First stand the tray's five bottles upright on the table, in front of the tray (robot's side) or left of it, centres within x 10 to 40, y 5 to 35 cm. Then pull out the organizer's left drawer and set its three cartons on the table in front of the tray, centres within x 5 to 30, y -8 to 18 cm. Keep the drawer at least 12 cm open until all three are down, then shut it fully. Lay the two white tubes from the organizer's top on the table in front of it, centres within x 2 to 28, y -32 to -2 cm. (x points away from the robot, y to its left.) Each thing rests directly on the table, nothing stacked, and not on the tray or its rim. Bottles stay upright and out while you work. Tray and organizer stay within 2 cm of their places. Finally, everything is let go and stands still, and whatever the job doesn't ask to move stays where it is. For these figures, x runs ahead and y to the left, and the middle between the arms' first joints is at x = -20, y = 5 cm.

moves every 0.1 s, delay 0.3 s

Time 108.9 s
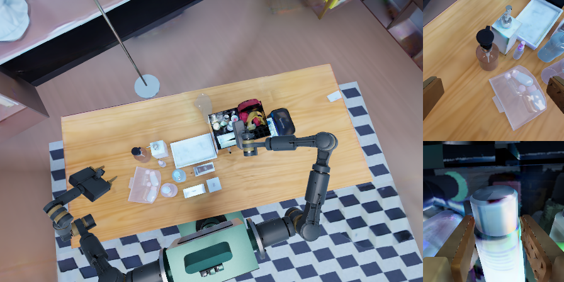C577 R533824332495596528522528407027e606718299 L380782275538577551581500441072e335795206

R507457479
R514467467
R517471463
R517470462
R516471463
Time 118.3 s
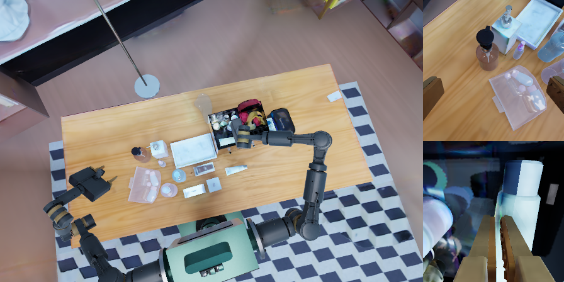C577 R532821327499599510528510405003e604721300 L380782275538577551581500441072e335795206

R509488498500500501526e507486489
R503496501500501500515
hold
hold
hold
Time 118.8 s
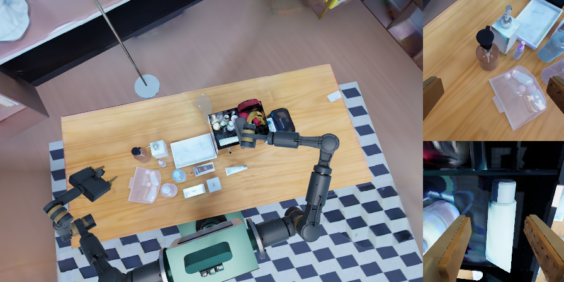C577 R536813326498599510528510405037e607715297 L380782275538577551581500441072e335795206

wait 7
R501503498499502500500
R502507496498503499500
R501508498
R500509501
R500510501
R500510500e495498500
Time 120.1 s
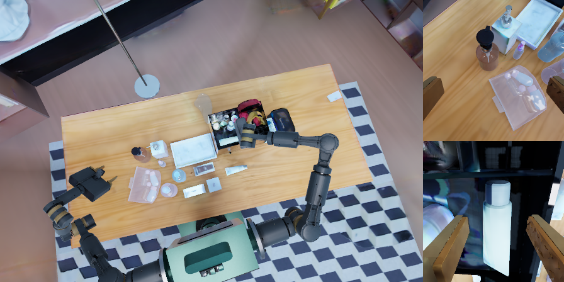C577 R536815325499600508526508404038e607716297 L380782275538577551581500441072e335795206

R500510500e495498500
R500509501
R500509501
R500510501
R500510501
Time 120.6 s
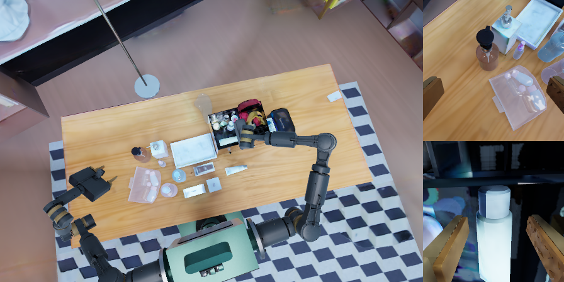C577 R536820325499600508526508404038e605717298 L380782275538577551581500441072e335795206

R500509500
R500505500500500500493
R500502500500500500493
R500500500500500500485
R500500500500500500485
